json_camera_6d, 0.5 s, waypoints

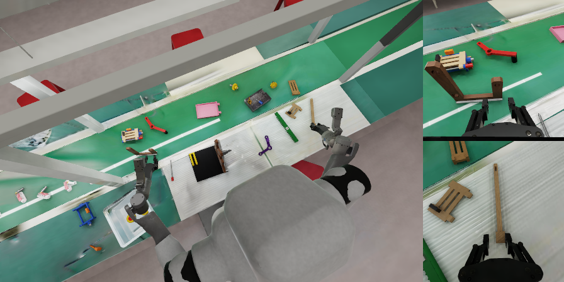R 585 -92 1040, 7 -44 89, 99 10 -3, 28. L -315 91 957, -7 -68 73, 100 -7 2, 36. Camera 1014, 0 -29 -96
{"right": {"position": [0.585, -0.092, 1.040], "rotation": [0.078, -0.890, -0.449, 0.995, 0.100, -0.027], "gripper": 0.028}, "left": {"position": [-0.315, 0.091, 0.957], "rotation": [-0.040, -0.730, -0.682, 0.997, -0.074, 0.020], "gripper": 0.036}}

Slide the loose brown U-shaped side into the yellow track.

{"right": {"position": [0.585, -0.092, 1.040], "rotation": [0.071, -0.893, -0.445, 0.995, 0.094, -0.030], "gripper": 0.027}, "left": {"position": [-0.317, 0.063, 0.987], "rotation": [-0.035, -0.729, -0.684, 0.997, -0.071, 0.025], "gripper": 0.035}}
